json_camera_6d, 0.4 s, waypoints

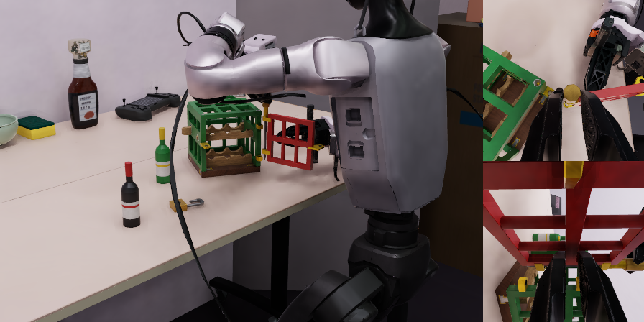R 82 -45 1297, -89 13 -44, 2 -94 -33, 10. L 45 -121 1280, 48 51 71, 73 23 -65, 13. Camera 466, 0 -95 -32
{"right": {"position": [0.082, -0.045, 1.297], "rotation": [0.455, 0.300, -0.838, 0.019, -0.945, -0.328], "gripper": 0.010}, "left": {"position": [0.045, -0.121, 1.280], "rotation": [0.494, -0.828, 0.265, 0.727, 0.226, -0.648], "gripper": 0.013}}

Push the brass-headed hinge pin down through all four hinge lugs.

{"right": {"position": [0.083, -0.041, 1.298], "rotation": [0.454, 0.296, -0.840, 0.001, -0.943, -0.332], "gripper": 0.000}, "left": {"position": [0.045, -0.210, 1.249], "rotation": [0.483, -0.837, 0.256, 0.727, 0.220, -0.650], "gripper": 0.000}}
